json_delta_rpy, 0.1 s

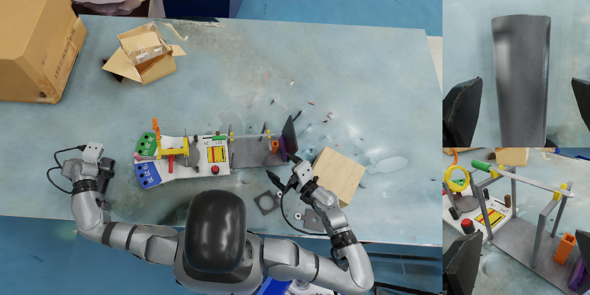R 268 -161 171, 68 68 -26, 71 -70 0, 79. L 233 420 52, 27 -3 -96, -10 -99 0, 76. Camera -30 9 983, 38 1 -92, 8 -100 2

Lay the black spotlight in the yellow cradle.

{"right": {"grip": 1.00}, "left": {"position": {"x": -0.1, "y": -0.1, "z": -0.4}, "rotation": {"roll": 0.0, "pitch": 0.1, "yaw": 0.3}, "grip": 0.98}}
